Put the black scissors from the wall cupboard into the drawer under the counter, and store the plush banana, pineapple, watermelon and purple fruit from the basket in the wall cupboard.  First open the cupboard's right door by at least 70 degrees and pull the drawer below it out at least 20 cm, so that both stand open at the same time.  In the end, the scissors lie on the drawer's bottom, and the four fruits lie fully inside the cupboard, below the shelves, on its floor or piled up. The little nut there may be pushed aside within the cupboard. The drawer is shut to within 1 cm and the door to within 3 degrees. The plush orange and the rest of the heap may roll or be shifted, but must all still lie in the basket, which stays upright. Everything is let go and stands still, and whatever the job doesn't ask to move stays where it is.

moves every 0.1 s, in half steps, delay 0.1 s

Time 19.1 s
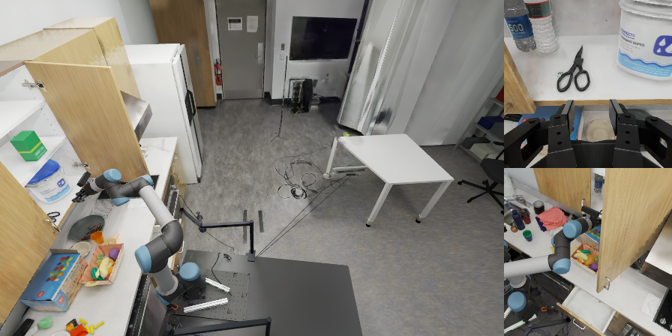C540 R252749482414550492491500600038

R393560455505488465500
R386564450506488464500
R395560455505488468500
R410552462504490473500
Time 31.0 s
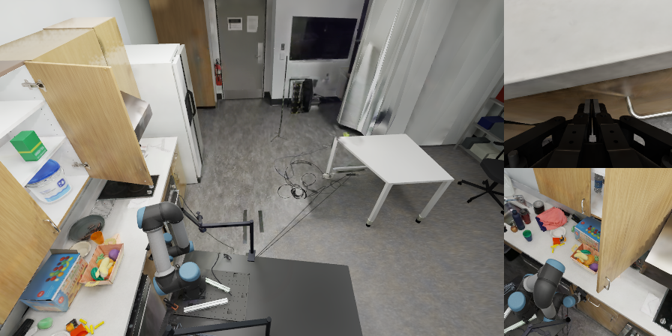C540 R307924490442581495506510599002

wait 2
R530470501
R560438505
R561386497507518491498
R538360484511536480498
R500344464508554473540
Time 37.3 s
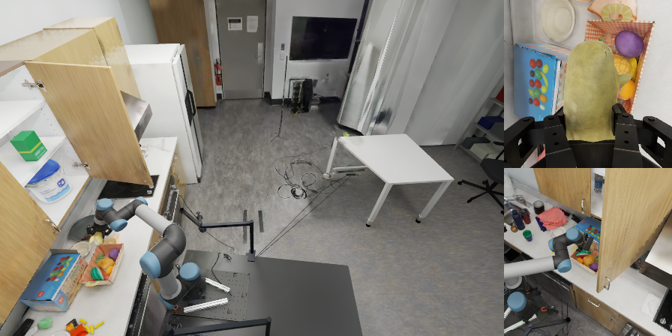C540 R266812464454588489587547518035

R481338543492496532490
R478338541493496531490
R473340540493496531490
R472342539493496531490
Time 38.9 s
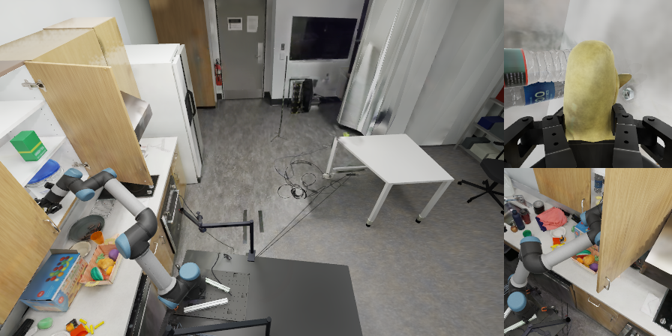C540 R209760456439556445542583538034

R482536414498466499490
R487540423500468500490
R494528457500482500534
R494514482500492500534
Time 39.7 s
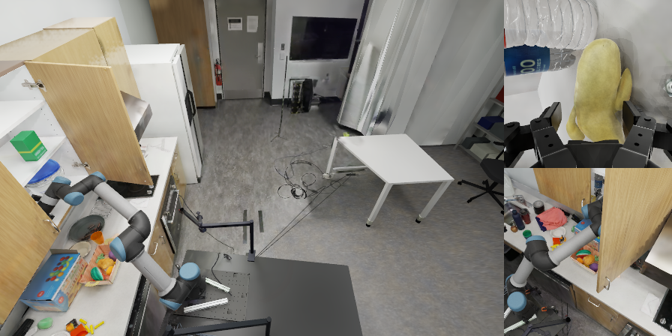C540 R206766440452556432533583546066

R498504499
hold
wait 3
R517482524
R534462550
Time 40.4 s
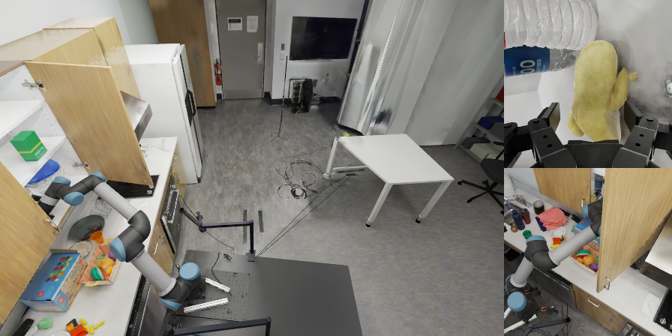C540 R206766440453556432533583546068

R559450573505502504500
R573454579508506506500
R601462586515512510500
R619468588520516513500
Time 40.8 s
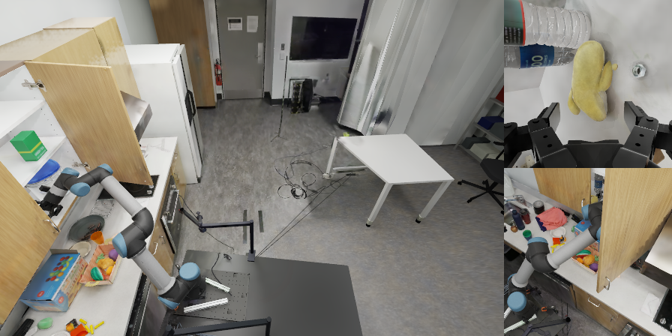C540 R217758453450557435532582547068

R632472588525518517500
R632472588523518519500
R633480586526518516500
R636490583526518513500
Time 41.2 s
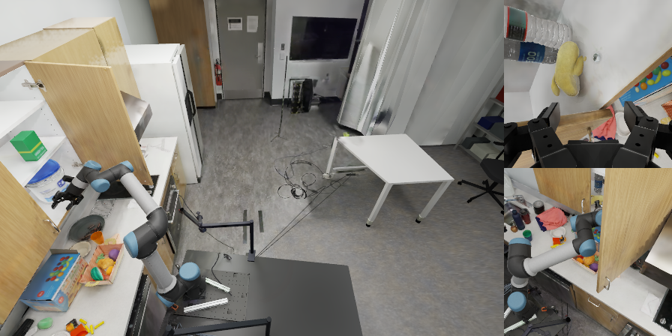C540 R240754469438560449530578555068

R619540549527514501500
R603584518527512491500
R566624476523506480500
R541632456519504477500
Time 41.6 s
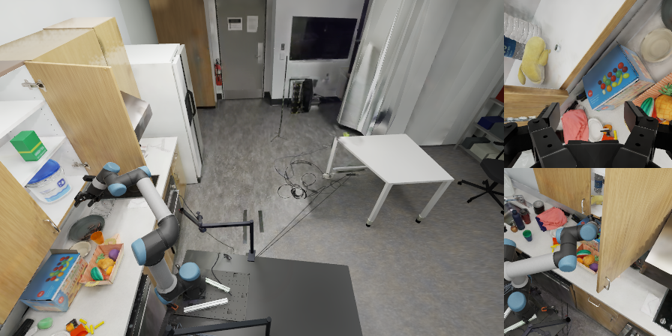C540 R260764477435567465535568564068

R521640442516502474500
R520642439517502473500
R519640438517500473500
R519640438515500471500
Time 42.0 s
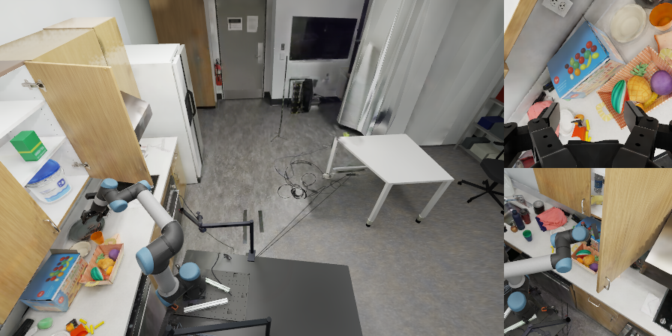C540 R265790467447580474547554570068

R517640440514500473500
R517642440515502471500
R509642441514502473500
R502642440514502473500
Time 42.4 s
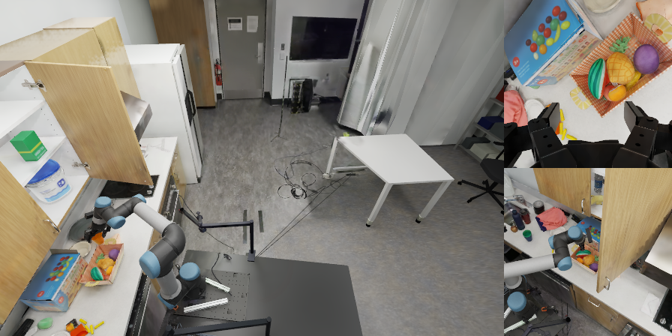C540 R267817456463591482555538574068

R482642442512500476500
R469640442513500477500
R452636444511500480500
R444634445509500482500
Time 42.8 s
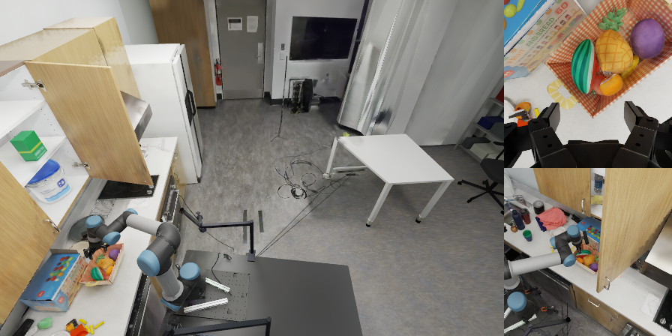C540 R263842445477597489560523576068

R448610456507500485500
R458584466507500488500
R478540485504500495500
R491516495
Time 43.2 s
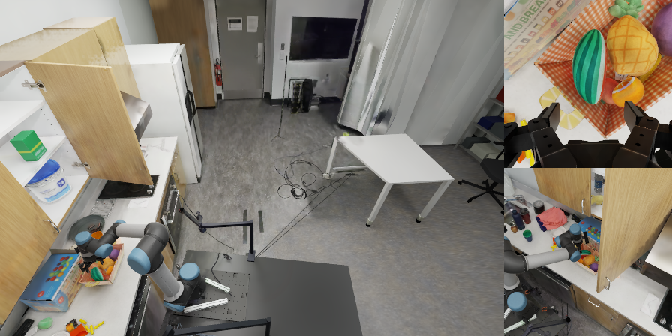C540 R255861437486599493562514577068

hold
hold
hold
R486530504498502503500
R474562510493502505500
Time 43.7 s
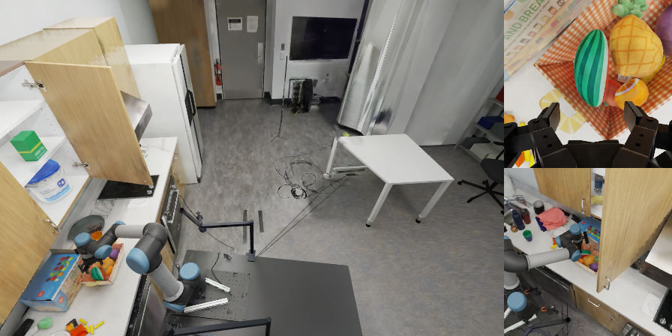C540 R254863437486599493562514577068

R468586511492502507500
R471586510493500505500
R479576504
R486566499
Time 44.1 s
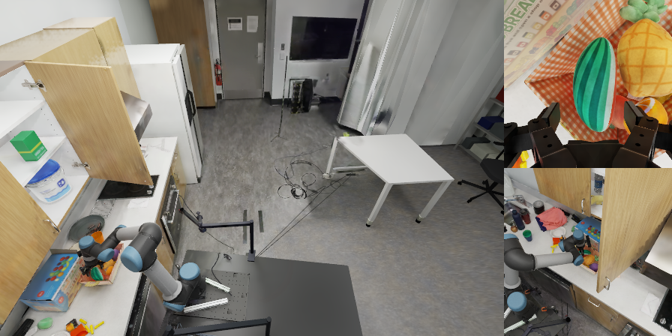C540 R249877439482598490562519576068

R491556495
R492556494
R495534496498502499460
R500516497498502499460
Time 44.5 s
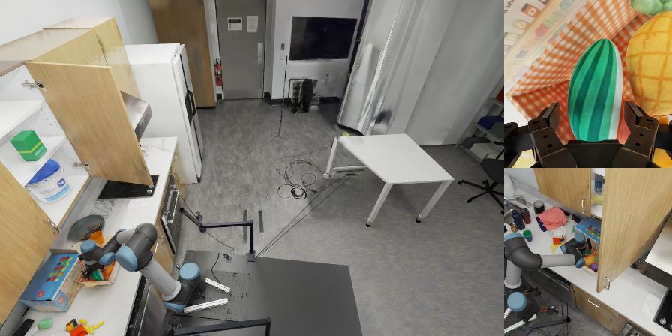C540 R246886438482598489562520576067

R501500498500500500460
R500500500500500500460
R509456507500500500460
R517414514500500500460
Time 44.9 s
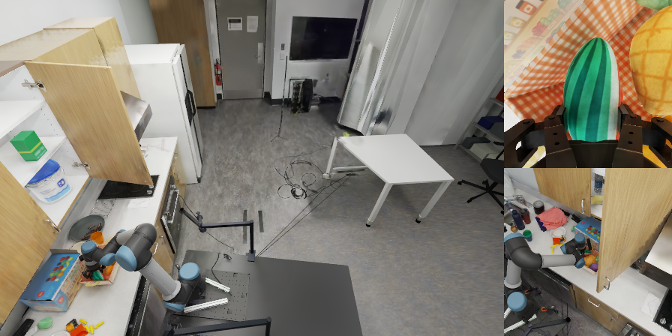C540 R247887438482598489562520576045

R518388519500500500460
R516396518
R508436512
R503470505
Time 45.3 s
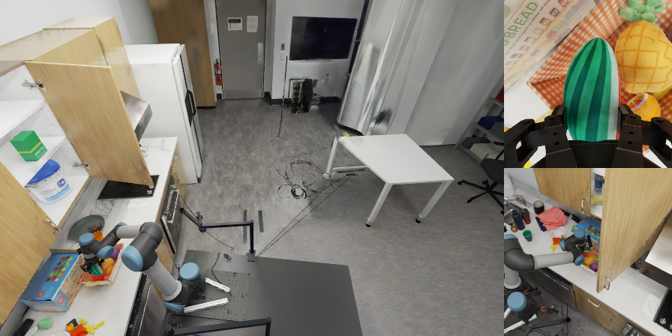C540 R250870441483598489562520576045

R498496503
R498496503
R499496502
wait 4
R515462517497508507490
R529426531492514514490
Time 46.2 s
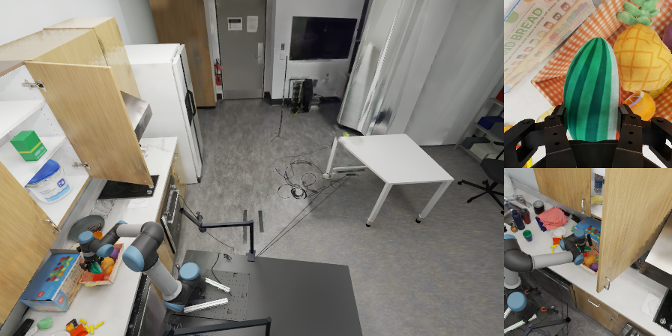C540 R250867442482598489562520575045

R547386547485522522490
R553374552483526522490
R555364559481530523490
R553364558483528522490
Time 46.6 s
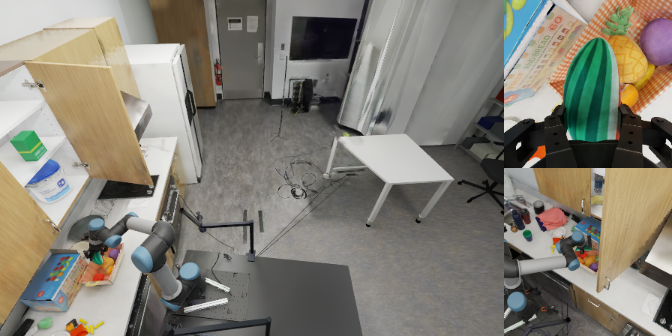C540 R257850449469594484568533566045

R545362556483526522490
R536360554484526520490
R519354553484526520490
R510352552487524520490
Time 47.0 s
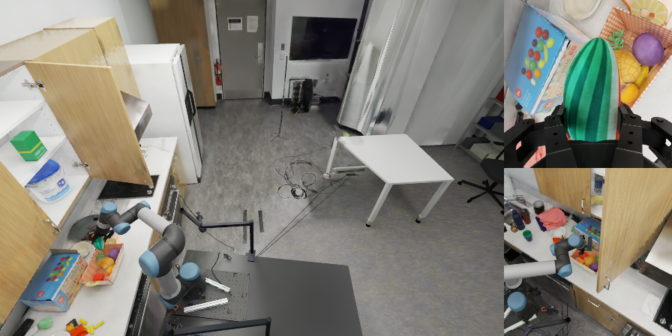C540 R265821461452585481572551547045

R497350549488522518490
R490348548486522517490
R485348547486522517490
R484350549486520517490
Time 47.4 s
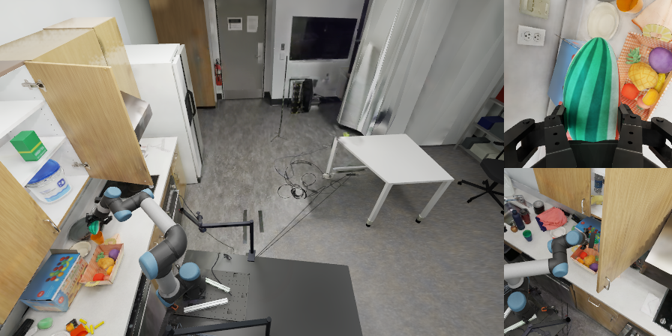C540 R265792469439577482571563532045

R478352547488520516490
R473352547488518516490
R437376531488510516490
R403398519488500516490
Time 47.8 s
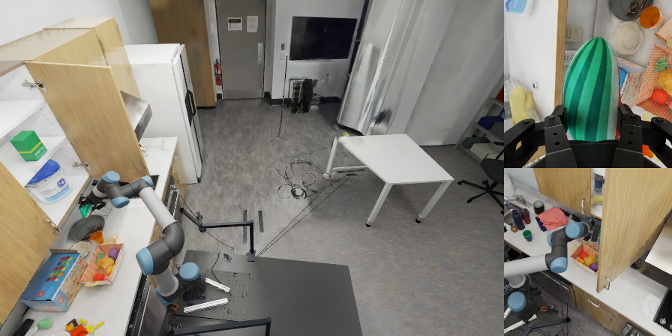C540 R260764477429569485566573519045

R363452493490486513490
R350488480493478509490
R341522465495472506490
R343526462496472505490
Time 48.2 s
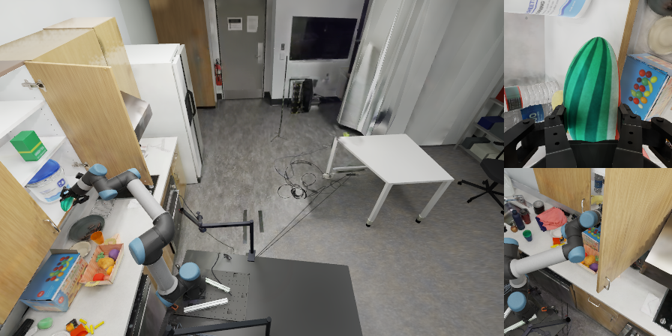C540 R237754476425562475558579520045

R373534447498468503490
R402538437499466502490
R440542424499464502490
R457544417500464500490
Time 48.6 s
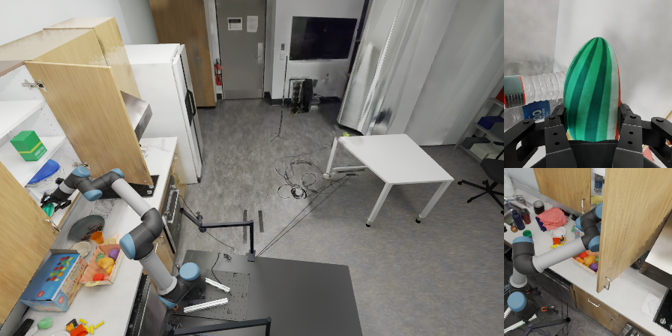C540 R215759466431559459551581530045

R474540420498468499490
R476536427498470499490
R485524458498482499523
R492516481500492500523
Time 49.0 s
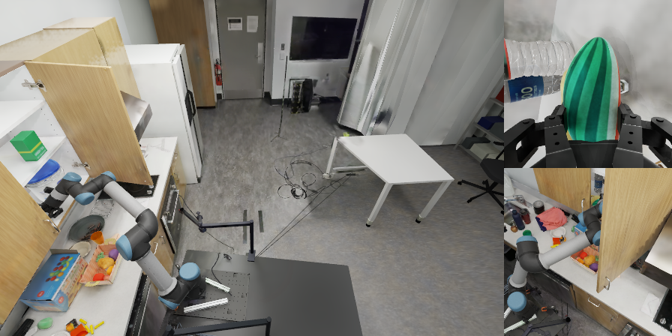C540 R211764453440559446544581539045

R496508499500500500523
R496508499498500499517
R498506499500500497505
R498508499
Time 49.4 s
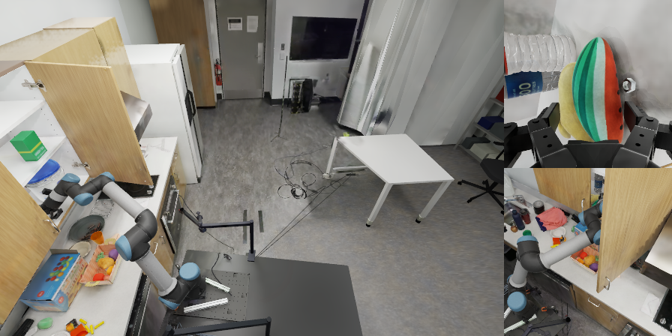C540 R210765452441559445543581540068

R498506499
hold
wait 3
R521480522
R543458542
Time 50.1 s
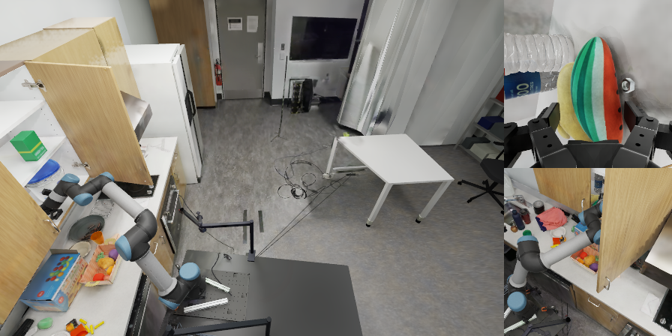C540 R210766452441559445544580540068

R574444561505500504517
R591444565509500507517
R616454572519502515516
R631462576523502519500
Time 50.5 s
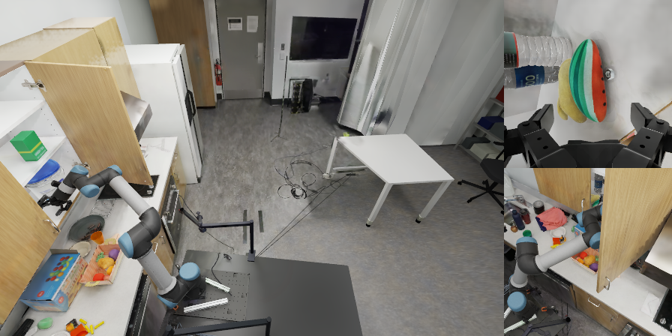C540 R223758462440560447542580543083

R642472575529502521500
R643474574531502519500
R636520557535500510500
R624560540540500501500
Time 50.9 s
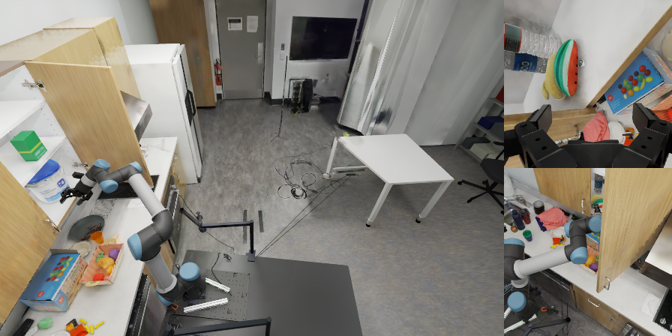C540 R248754476433561458534576556085

R586610505540500488500
R553632481536502480500
R524648463531502474500
R520648459531500474500
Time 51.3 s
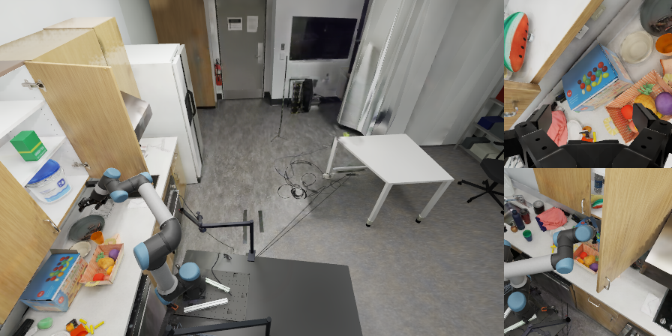C540 R262775477438574474539557572085

R517648457531500474500
R518648458531500474500
R517648460530502472500
R517648460530500472500
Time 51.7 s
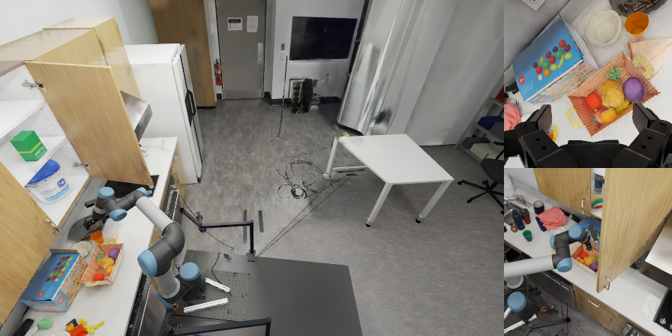C540 R265803470453588490548535581085

R511650458528500474500
R507652459528500474500
R490652461527502476500
R479650463526502477500
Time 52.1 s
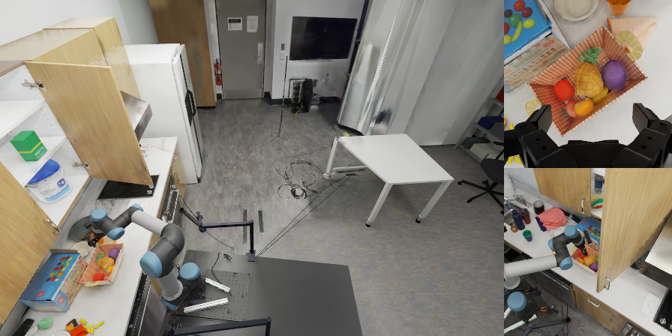C540 R267831462468595507552511585085

R460648463522502479500
R452646464521500481500
R454618471515500484500
R462592477513500487500
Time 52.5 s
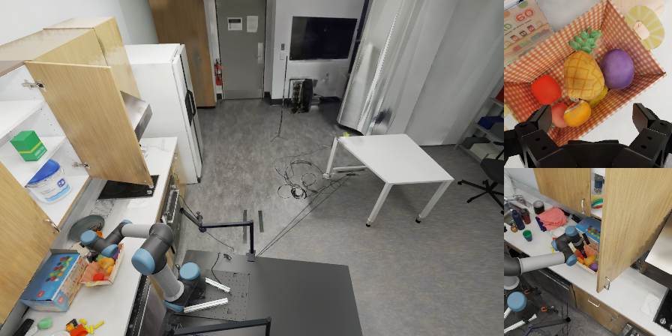C540 R260858455481596521553492585085

R480544489507500495500
R490516497
R499496502
hold
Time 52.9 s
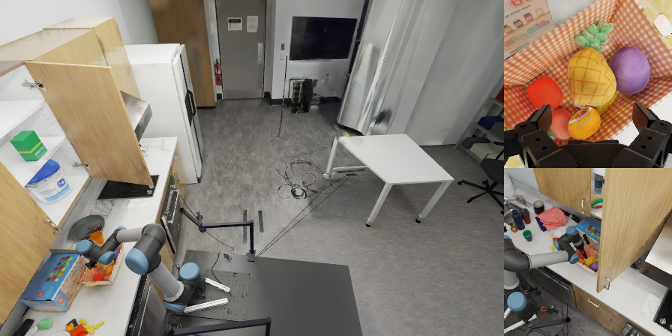C540 R256867453485596525552486584085

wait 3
R486526514500496500500
R472556529500492500500
R467578535500490500500
R469576532500492500500
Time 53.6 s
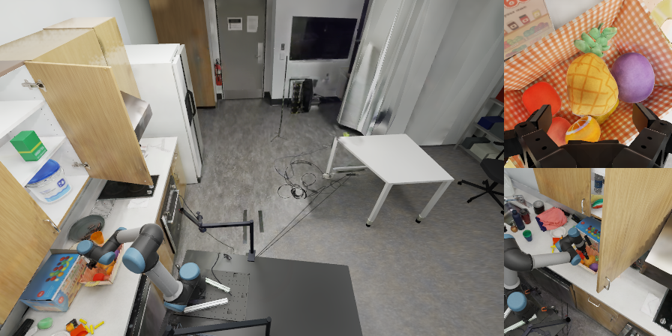C540 R253873456484596524549486586085

R477566525
R484562520
R490554515
R492552514
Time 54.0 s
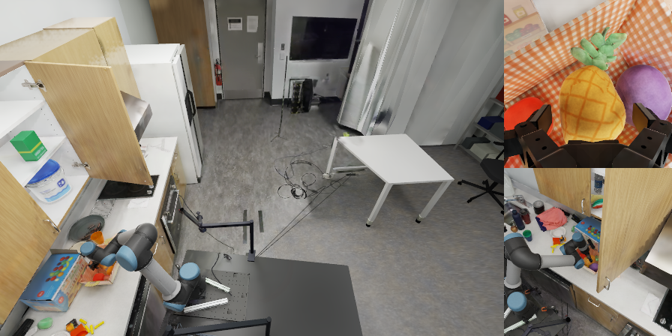C540 R249885461483596524547486587085

R497532507500498500460
R499514504498498499460
R503502500498500499460
R502500501498500499460
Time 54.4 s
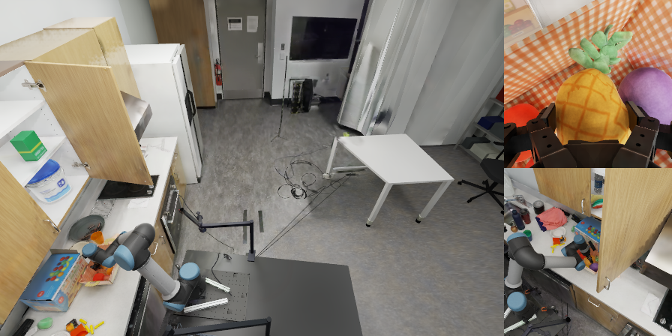C540 R248890462483596524546486588069

R506472499500500500460
R508442499501500498460
R513410500
R513400500
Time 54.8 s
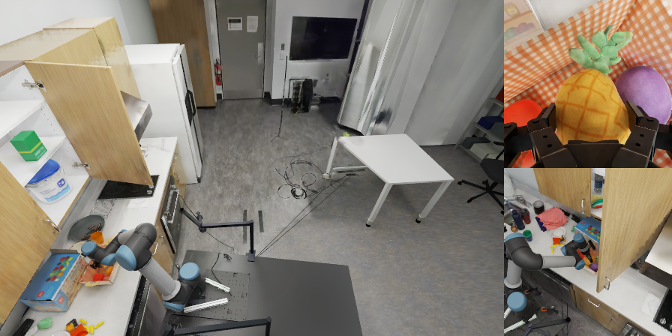C540 R249884462484596524546486587068

R511412499
R507428501
R503460502
R500480503
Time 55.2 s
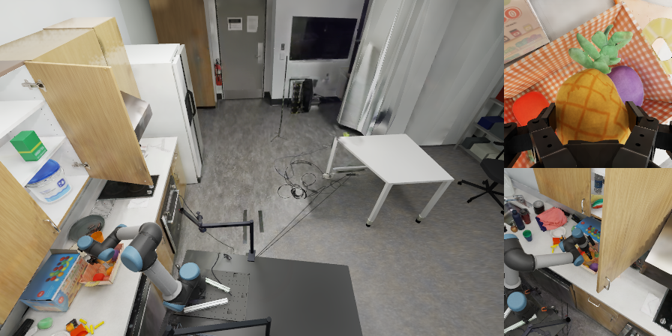C540 R251870462484596524547486587068

R499496502
R499496502
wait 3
R515458507500494510490
R530418511501486518490
R546372519502478530490
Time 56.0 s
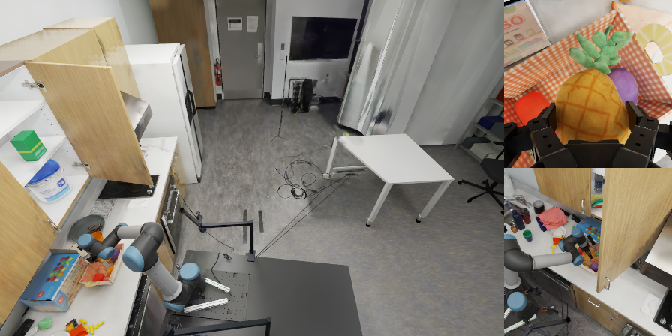C540 R253864463480595524545487588068

R551358520502476532490
R551346523501474534490
R548346520502476532490
R536346519501476531490
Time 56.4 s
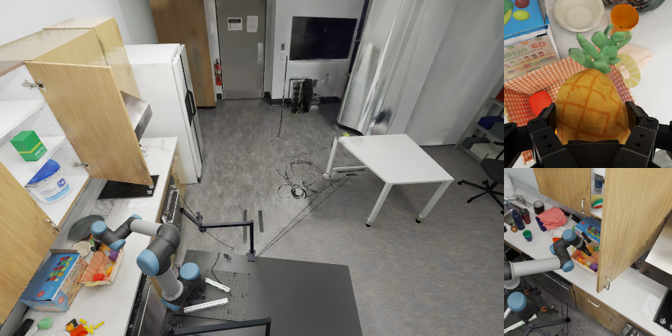C540 R261837466458588520533494594068

R529346518502478530490
R515342520502480527490
R508340519502482527490
R496338517501482524490
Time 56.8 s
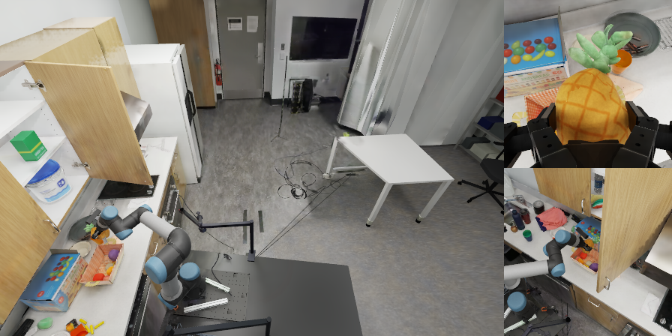C540 R266808470439578514520498598068

R492338517501482524490
R489338517501482521490
R489338517500482523490
R468346515501484521490
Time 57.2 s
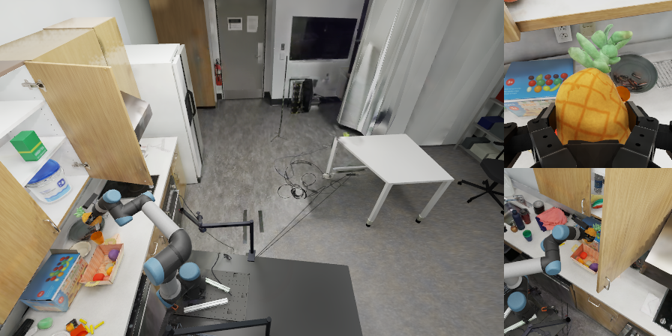C540 R265777473427568506509500600068

R445356515501484521490
R395402506500490516490
R362440500500494510490
R337490490
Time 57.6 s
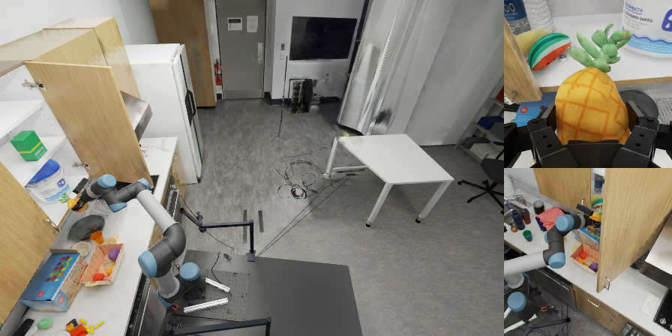C540 R252753475419558500500500600068

R335508491
R334522487500502500490
R332522489
R336524487498504499490
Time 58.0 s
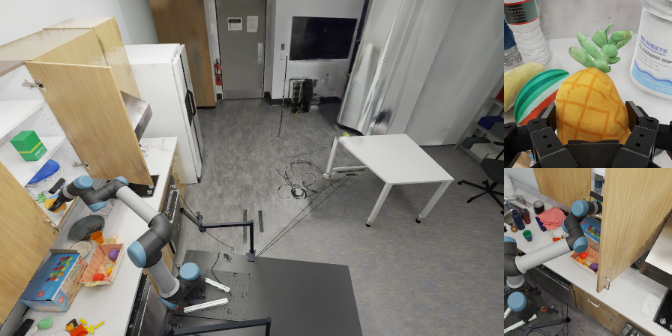C540 R222753473418557501501499600068

R341524488
R365532489
R385540490
R412544491
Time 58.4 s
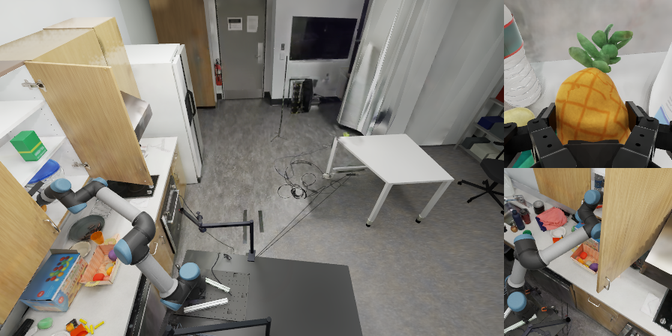C540 R196756471418557502502500600068

R421546490
R453532495500500500516
R477522497500500500516
R496510499498500499516
